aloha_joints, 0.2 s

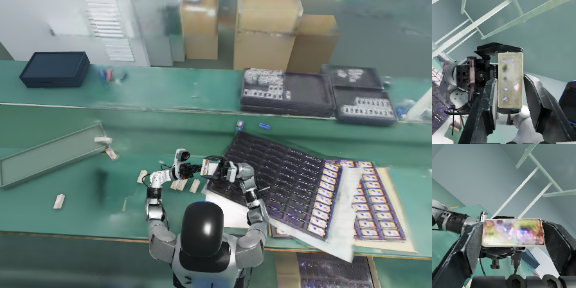R joints -56 -20 18 23 39 -35 68, 289 33 240, -16 93 34, 73 -12 68, 62. L joints -50 34 2 21 -96 72 -51, 295 42 232, 0 -84 54, -55 45 70, 27. Camera -166 -39 1061, 57 4 -82, 8 -100 1
[-0.873, 0.587, 0.028, 0.370, -1.677, 1.253, -0.885, 0.33, -0.976, -0.347, 0.309, 0.410, 0.675, -0.610, 1.194, 0.75]

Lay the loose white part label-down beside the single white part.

[-0.873, 0.586, 0.028, 0.370, -1.673, 1.252, -0.889, 0.00, -0.976, -0.347, 0.309, 0.410, 0.674, -0.610, 1.195, 0.26]
